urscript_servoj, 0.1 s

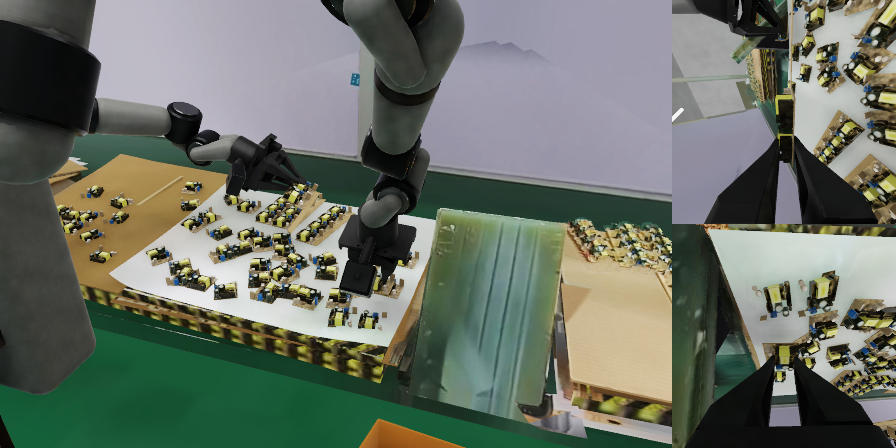R joints -60 77 -91 -100 -82 -25 -13, 320 -353 58, 26 3 -96, 5 100 4, 23. L joints -38 7 -51 -62 -67 -47 -3, 464 -166 126, 4 -90 -43, -2 43 -90, 16. Camera -343 -499 522, 83 27 -48, 31 -95 0
servoj([-1.0453, 1.3393, -1.5815, -1.7388, -1.4318, -0.4335, -0.2313]) # right
rq_move(190) # right
servoj([-0.6676, 0.1285, -0.8829, -1.0824, -1.1710, -0.8124, -0.0476]) # left
rq_move(210) # left

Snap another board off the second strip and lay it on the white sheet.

servoj([-1.0217, 1.3167, -1.5838, -1.7185, -1.4429, -0.4169, -0.2601]) # right
rq_move(255) # right
rq_move(255) # left
